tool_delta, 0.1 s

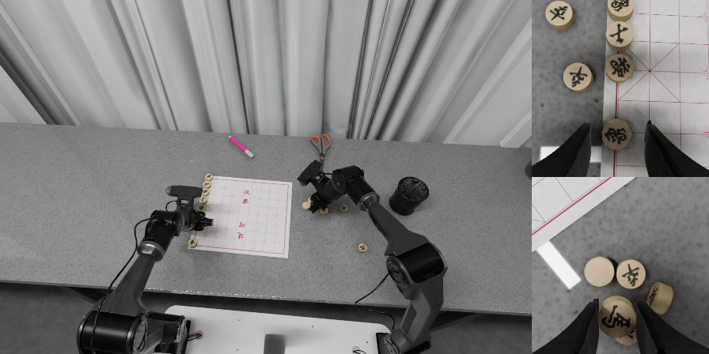R 167 852 491, -20 96 19, 65 -2 76, 25. L -213 848 425, 5 88 46, 99 0 -10, 36. Camera 905, 0 82 57, 100 0 0

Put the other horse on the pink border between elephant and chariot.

R501501491499500501493 L500500500500500500501
